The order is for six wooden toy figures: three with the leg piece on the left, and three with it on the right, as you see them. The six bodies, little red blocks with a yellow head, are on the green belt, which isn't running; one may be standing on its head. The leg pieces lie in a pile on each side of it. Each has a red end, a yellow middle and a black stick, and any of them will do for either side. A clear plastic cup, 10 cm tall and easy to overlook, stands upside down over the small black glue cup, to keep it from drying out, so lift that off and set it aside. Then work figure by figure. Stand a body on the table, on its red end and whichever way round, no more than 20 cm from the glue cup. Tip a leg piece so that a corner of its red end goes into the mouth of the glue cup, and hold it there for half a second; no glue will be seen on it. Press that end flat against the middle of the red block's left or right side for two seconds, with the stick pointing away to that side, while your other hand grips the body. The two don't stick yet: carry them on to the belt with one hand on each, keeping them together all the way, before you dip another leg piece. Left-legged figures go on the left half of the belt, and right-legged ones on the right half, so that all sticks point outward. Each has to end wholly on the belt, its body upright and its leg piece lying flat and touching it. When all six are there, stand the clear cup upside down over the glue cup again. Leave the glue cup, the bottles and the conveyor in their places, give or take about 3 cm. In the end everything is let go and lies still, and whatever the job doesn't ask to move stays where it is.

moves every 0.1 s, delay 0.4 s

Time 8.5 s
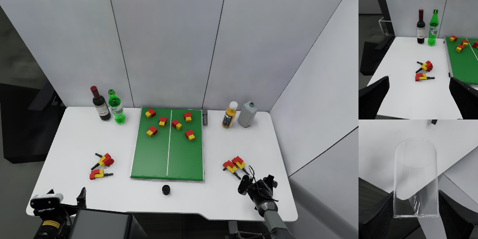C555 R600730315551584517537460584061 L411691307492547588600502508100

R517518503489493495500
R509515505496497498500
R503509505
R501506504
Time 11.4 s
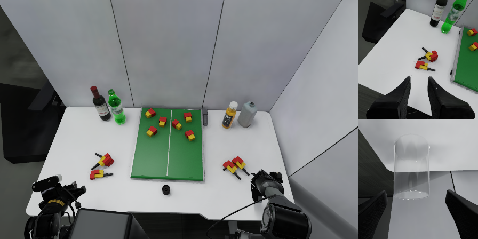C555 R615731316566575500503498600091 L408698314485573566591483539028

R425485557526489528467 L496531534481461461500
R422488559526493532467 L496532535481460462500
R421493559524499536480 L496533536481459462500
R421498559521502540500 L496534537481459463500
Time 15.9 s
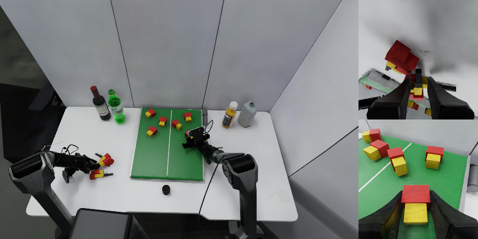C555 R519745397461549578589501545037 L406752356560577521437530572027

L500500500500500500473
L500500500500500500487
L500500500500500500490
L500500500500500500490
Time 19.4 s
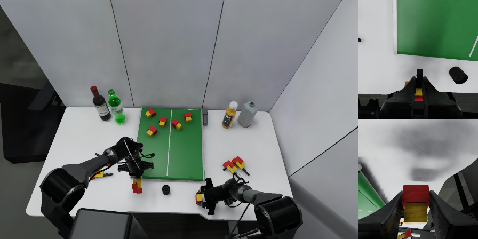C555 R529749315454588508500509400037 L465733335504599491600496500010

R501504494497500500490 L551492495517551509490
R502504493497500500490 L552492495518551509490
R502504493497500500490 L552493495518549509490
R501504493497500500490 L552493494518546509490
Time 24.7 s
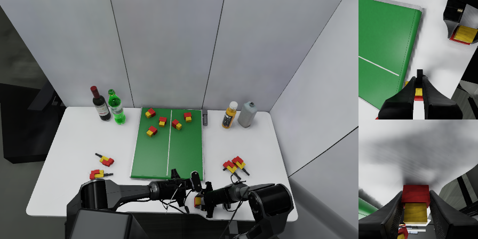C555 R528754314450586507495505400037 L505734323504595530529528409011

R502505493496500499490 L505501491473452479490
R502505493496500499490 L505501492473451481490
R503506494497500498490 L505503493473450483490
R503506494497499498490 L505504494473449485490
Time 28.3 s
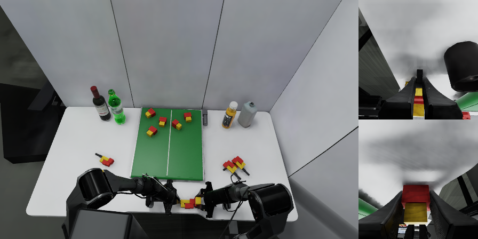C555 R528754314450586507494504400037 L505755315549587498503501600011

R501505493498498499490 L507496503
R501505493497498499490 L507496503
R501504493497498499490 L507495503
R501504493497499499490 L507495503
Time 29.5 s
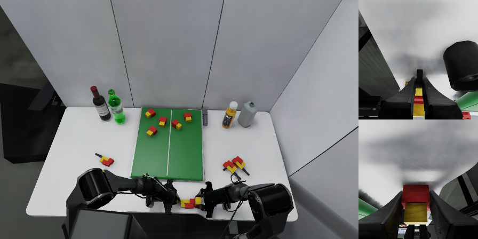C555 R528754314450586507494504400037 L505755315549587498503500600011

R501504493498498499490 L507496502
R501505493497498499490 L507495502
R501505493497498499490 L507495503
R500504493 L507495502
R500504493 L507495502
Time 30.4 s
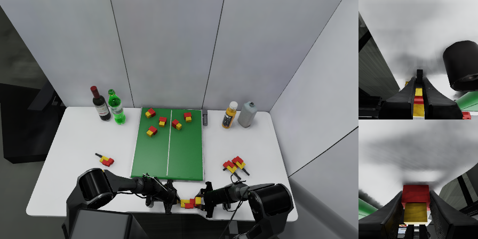C555 R528754314450586507494504400037 L505755315549587498503500600011

R500504493 L507495502
R500504493 L507495502
R500504493 L507495502
R500501494 L506492502
R499497494498498500490 L506489502
R498488495 L506482502
R496479497 L505475502
R493470500498499500490 L502467503
R492464502 L499463504
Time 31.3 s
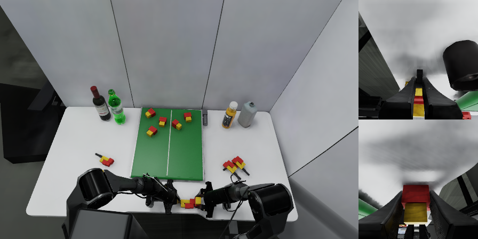C555 R529754314450587506494504400037 L505755315549587498503500600011

R487465504497500501490 L493464507
R484468507 L488468510
R477476512 L481476515
R472482516 L477482519501501500490
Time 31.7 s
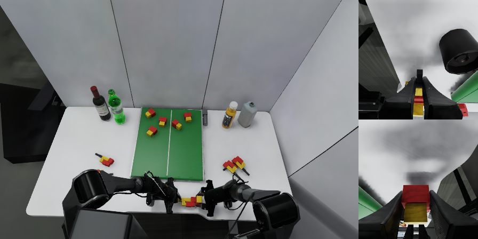C555 R529749315453588506495505400037 L506750316549587500502499600011

R468488519 L473488521
R466492519 L471493521
R465494519498499501490 L470496522
R465494519 L470497522
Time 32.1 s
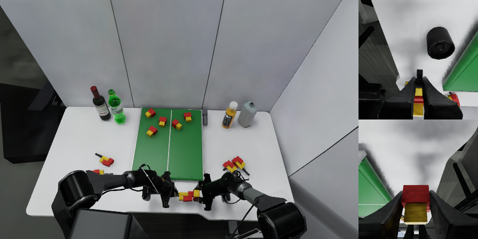C555 R525740319453588506495505400037 L502742321549587499501500600011

R464494520 L470497521
R464494521 L469497521
R464494521 L470497521
R464494520499500502490 L470497521
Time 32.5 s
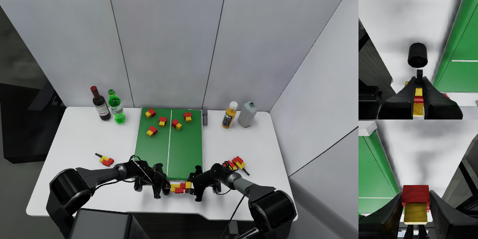C555 R516739327454588506495504400037 L493740329549587500503499600011

R465494520 L471497520
R465494520 L472497521
R466495519 L472498520
R465495519 L472498520498503499490
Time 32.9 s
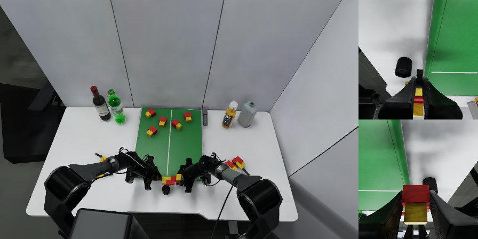C555 R506739336454588506495505400037 L482740337549587500502499600011

R466496517 L473500519499503500490
R467498517 L473502518499503500490
R470503513 L477507514499503500490
R473508511 L480511511498503499490
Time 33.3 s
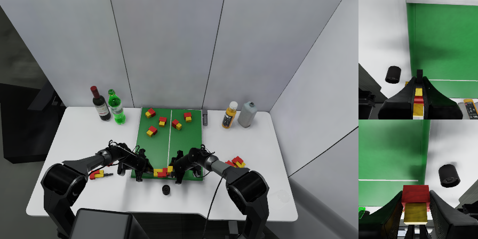C555 R496739345453588507494505400037 L473740346549587501500499600011

R480510506 L487514506498503499490
R485511502 L492514502498502499490
R490507500 L497510499
R493503499 L500506498
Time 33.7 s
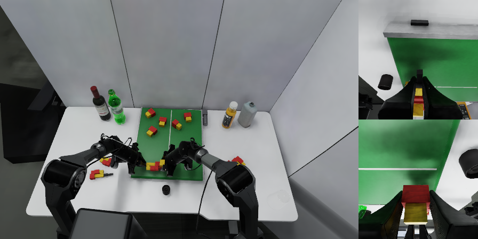C555 R487740352453588507494504400037 L464741354549587501501498600011

R494499499 L501502499
R494497499
R494496499
R494496499 L501499499
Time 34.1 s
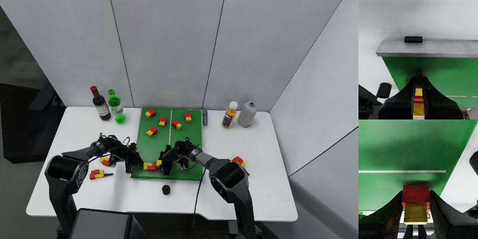C555 R484745353454589504495503400037 L461746355548588499503500600011

R494496499 L501499498
R495496499 L501499498
R496497499 L502499498
R496497498 L502499497
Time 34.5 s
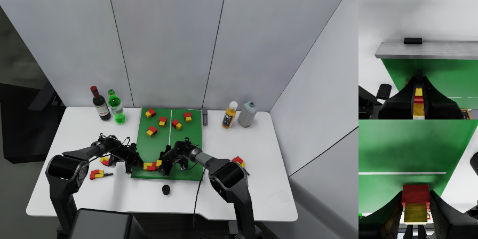C555 R484746353454589504495502400037 L461747355548588499504500600011

R497497498 L502499497
R497498498 L502500497
R499499499 L502502498499500497490
R502501499 L502505498499500495490
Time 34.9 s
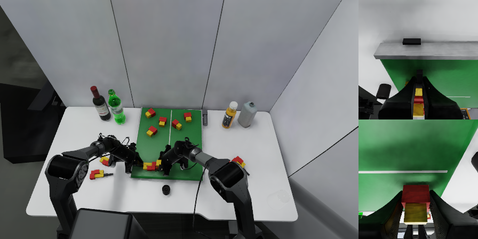C555 R484745354454588504495502400037 L460747355549587499503499600011

R503502499 L502506499499500495490
R505503499 L502506499499500496490
R504503499 L501504498
R503502498 L501503497
R503502498 L501503497
R503502497 L501503497
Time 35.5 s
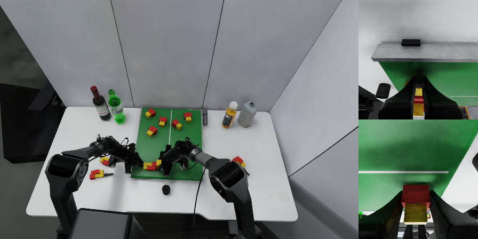C555 R484746354453588505496503400037 L461748356552585500503499600011

R503502497 L501503497
R503502497 L500503497
R503502498499500499523 L502503497
R503502498499500499523 L504503497
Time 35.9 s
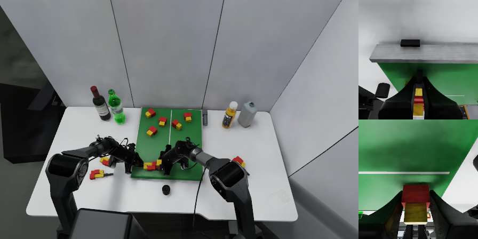C555 R484746354452588505496503400037 L461748356553585500503499600011

R502502498499500499519 L503503497
R505502501 L500503497
R506502502 L497503498
R506502502 L496503498
R504501502 L496503498500501501523
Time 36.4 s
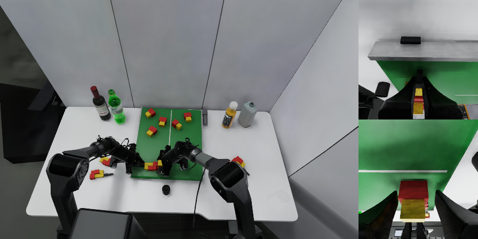C555 R483746353452588504496503400057 L462748356555584499502499600011

R503501502 L496503499500501501523
R502500502 L496503498500501501517
L496502498
L496502499
L497502499
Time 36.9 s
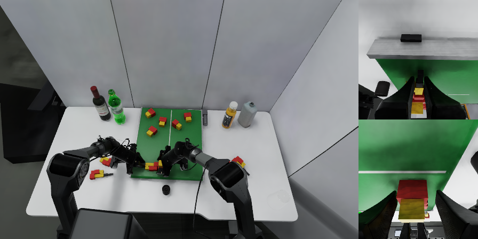C555 R483746353452588504496502400058 L463748355555584499502499600023

L497502498
L498502498
L498502498
L498502498
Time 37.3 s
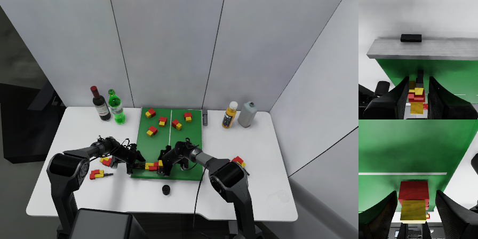C555 R484746353453588504495502400058 L463748355555584499502499600032

L499501499
hold
L499501499
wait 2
R501498500 L498498499
R501496501 L497496499
R504487501 L494485500
R506477502 L491474502
R514469501503496500500 L490465506505503504500
R521467500506493498500 L492460510511507507500
R534475498513482494500 L496466520522516513500
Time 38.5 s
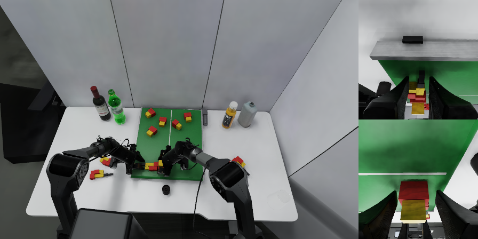C555 R484746353453588504496502400058 L462748355554584498503500600032

R544485495519473491500 L501473525530524519500
R554497493523464487500 L505479532536529522500
R559502493525459485500 L506480538540532524500
R561504495526456483469 L508480541541535523516
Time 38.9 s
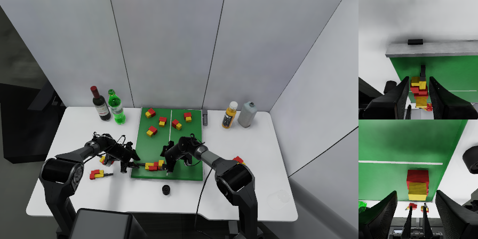C555 R488735354453588506500507400058 L457741354548588499510496599032

R561504496526455482469 L509479542541536523516
R561504498525454481482 L511479542540538522508
R561504498523453481500 L511480541539539521500
R562505498521453479500 L513481541538541520500
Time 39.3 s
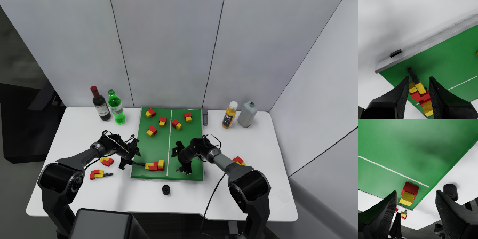C555 R505732351462592510539526411052 L457738360528595516546472584036

R562506498519452478500 L515482540537543519500
R563508498517452477500 L517485540535545518500
R564509498514451476500 L517487540534545517500
R565509498511451476500 L515488540532544516500
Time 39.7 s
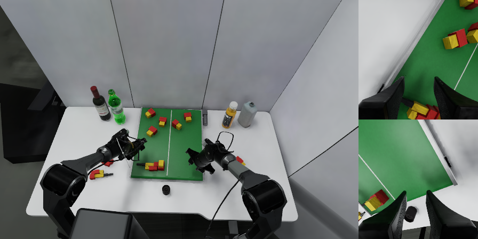C555 R525733349474595516581530450028 L458736371517588544583463541048

R565510498509451475500 L514489539531542514500
R563510497506453476500 L514488531525534510500
R560511497503455476500 L513486526520527506500
R546509498501464481500 L511483519513515501500
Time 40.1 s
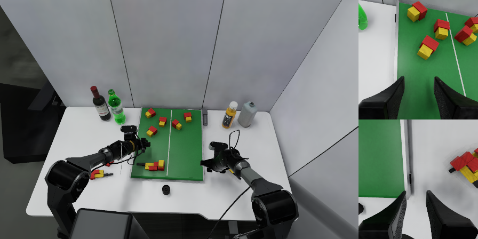C555 R545735346488597521599512502028 L461736381528574561596479482048

R533507499500473486500 L510483514509507498500
R517505500501484492500 L508483511506502497500
R507503500501492497500 L507483511505501496500
R501503500501496499500 L506483510505500496500
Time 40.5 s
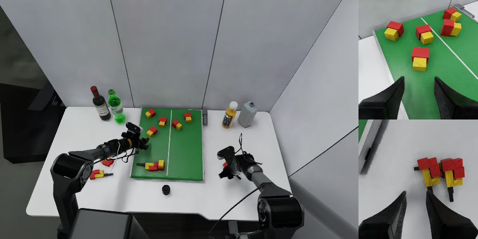C555 R566738343502598522586487549028 L463738388542565563584498445048

R500502501 L506483510504500496500
R499502501 L505485508504500497500
R499502501 L503489506502499497500
R499502500 L502493503
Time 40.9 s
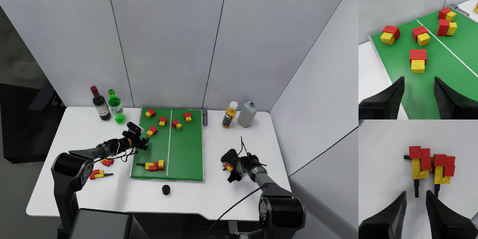C555 R572739342507597522575481563028 L464738389545564562581500441048

R499502500 L501495501
L500497500
L500498500
hold
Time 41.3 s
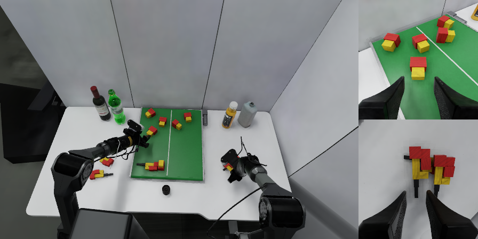C555 R572740342507597522574480564028 L465735391547561564581500441048

hold
hold
R501507501 L502506503
R502514503500499501500 L504511507
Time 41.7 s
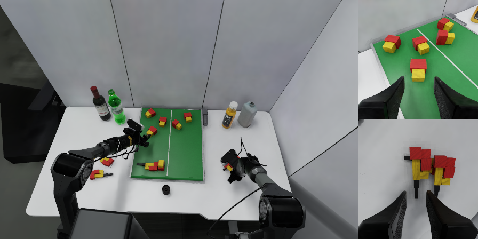C555 R572740342507597523574480564028 L465734391547560565581499442048

R503523505 L507521512
R504530507 L510530514
R503529506 L511530512
R503525506 L510526510
R502514504 L508517505
R502507502 L505510502
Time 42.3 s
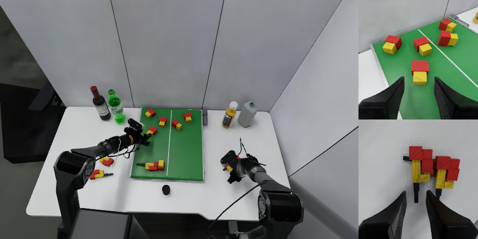C555 R573745343506597523573480565028 L466737394547560565582499442048

R501502500 L504506499
L504505499
R501501499 L504505499
L504505498
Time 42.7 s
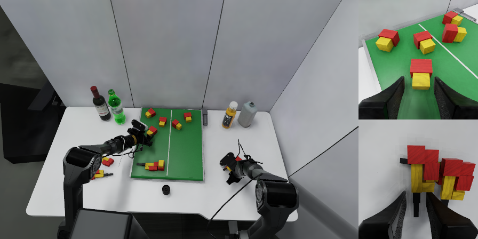C555 R573752345505597523572480566028 L468744397546560565582499443048

L503504498500501501460
L501503499500501501460
L500502499500500500467
L500502500500500500473
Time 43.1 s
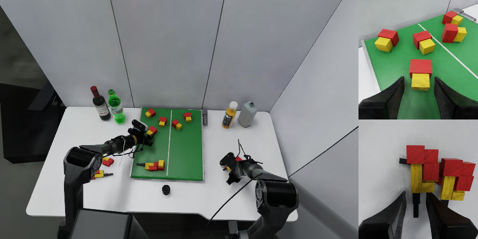C555 R574752345505597523573480566028 L469744397547560565582499442048

L500502499500500500473
L499502499500500500473
R500500500500500501472
R500500500500500501472
